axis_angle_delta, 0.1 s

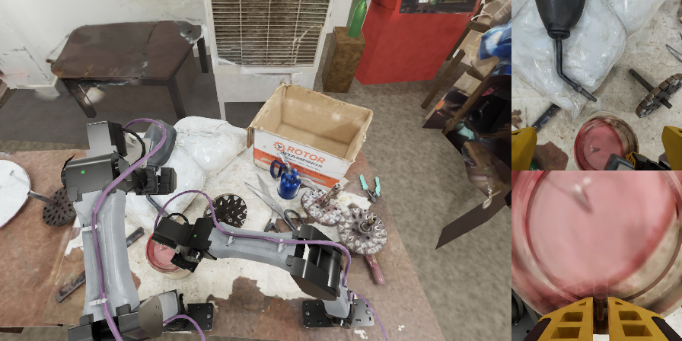R 150 203 121, 14 34 -93, 90 -44 -2, 7. L 275 272 323, 49 -1 -87, -1 -100 1, 93. Camera -83 20 899, 56 -2 -83, -2 -100 1

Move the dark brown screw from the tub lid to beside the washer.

right position: -0.1 -3.7 3.5; rotation: 0.87 -0.45 0.20 8.6; gripper: 0.0
left position: 0.0 0.0 0.0
